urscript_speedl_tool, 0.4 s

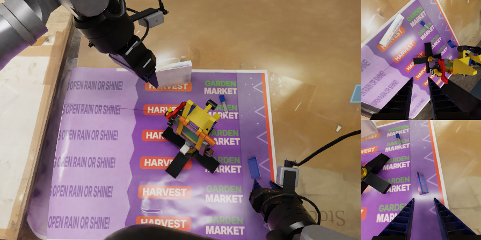R 224 803 114, -6 75 66, 99 13 -6, 43. L -69 622 324, 39 91 -11, 69 -37 -62, 33. Camera 862, 0 94 34, 100 0 0

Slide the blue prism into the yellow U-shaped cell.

speedl(in_tool([-0.010, -0.003, 0.008, 0.13, 0.20, -0.36]), a=5) # right
rq_move(153) # right
speedl(in_tool([0.000, 0.000, 0.000, 0.00, 0.00, 0.00]), a=5) # left
rq_move(171) # left
